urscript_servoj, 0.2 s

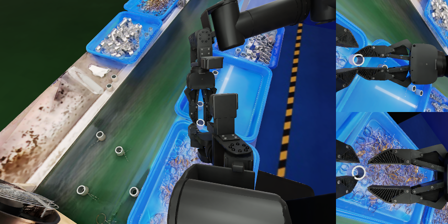R joints -10 -58 32 -107 -7 -3 77, 280 -142 95, -30 64 -70, 90 43 0, 24. L joints -26 30 -59 -135 57 69 26, 270 -112 126, 30 -65 -70, -91 -42 1, 39. Camera 282 142 596, 18 -49 -85, -94 -34 0
servoj([-0.1700, -1.0039, 0.5574, -1.8754, -0.1256, -0.0498, 1.3431]) # right
rq_move(198) # right
servoj([-0.4525, 0.5174, -1.0307, -2.3563, 1.0021, 1.2096, 0.4492]) # left
rq_move(162) # left

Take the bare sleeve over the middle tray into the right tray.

servoj([-0.1554, -1.0360, 0.5358, -1.8277, -0.1515, -0.1168, 1.3508]) # right
rq_move(219) # right
servoj([-0.4553, 0.5954, -0.9757, -2.3837, 1.0265, 1.1948, 0.4228]) # left
rq_move(159) # left
